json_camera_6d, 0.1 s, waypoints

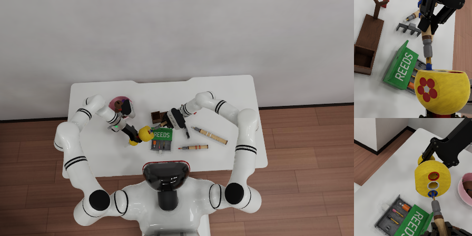R -68 28 1156, -59 33 74, -50 -86 -2, 16. L -203 106 1159, 46 52 72, 26 70 -67, 30. Camera 1300, 0 -30 -95
{"right": {"position": [-0.068, 0.028, 1.156], "rotation": [-0.633, 0.383, -0.672, -0.503, -0.864, -0.019], "gripper": 0.016}, "left": {"position": [-0.203, 0.106, 1.159], "rotation": [0.848, -0.495, -0.191, 0.258, 0.699, -0.667], "gripper": 0.030}}

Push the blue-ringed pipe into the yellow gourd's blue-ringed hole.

{"right": {"position": [-0.072, 0.032, 1.156], "rotation": [-0.623, 0.390, -0.678, -0.514, -0.858, -0.021], "gripper": 0.000}, "left": {"position": [-0.204, 0.107, 1.159], "rotation": [0.847, -0.498, -0.184, 0.262, 0.694, -0.670], "gripper": 0.000}}
